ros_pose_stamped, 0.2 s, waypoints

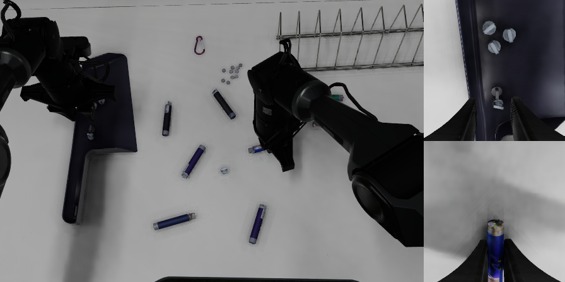R 381 -52 12, -1 -1 -100, -96 -30 2, 13. L 421 297 59, -3 -1 -100, -1 -100 1, 29. Camera 0 -18 863, 41 8 -91, 3 -100 -8
right_pose: {position: {x: 0.3806, y: -0.0516, z: 0.0122}, orientation: {x: 0.805, y: -0.593, z: -0.003, w: 0.009}}
right_gripper: {position: 0.0131}
left_pose: {position: {x: 0.4214, y: 0.2972, z: 0.0589}, orientation: {x: 1.000, y: -0.007, z: -0.013, w: 0.003}}
left_gripper: {position: 0.0287}

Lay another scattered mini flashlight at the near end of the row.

right_pose: {position: {x: 0.3822, y: -0.0540, z: 0.0067}, orientation: {x: 0.803, y: -0.596, z: -0.002, w: 0.007}}
right_gripper: {position: 0.0000}
left_pose: {position: {x: 0.4213, y: 0.2967, z: 0.0591}, orientation: {x: 1.000, y: -0.008, z: -0.013, w: 0.000}}
left_gripper: {position: 0.0296}
